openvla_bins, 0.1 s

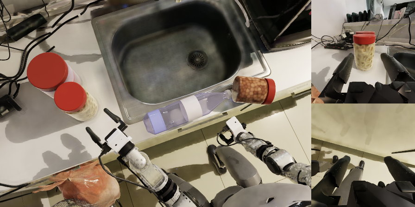R 334 118 1134, -26 -24 93, 83 -54 9, 78. L -170 51 721, -72 -68 13, 69 -70 17, 65. Camera 841, 0 -24 -97

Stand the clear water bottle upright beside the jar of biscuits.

128 128 128 128 128 128 254 137 129 127 122 123 134 207
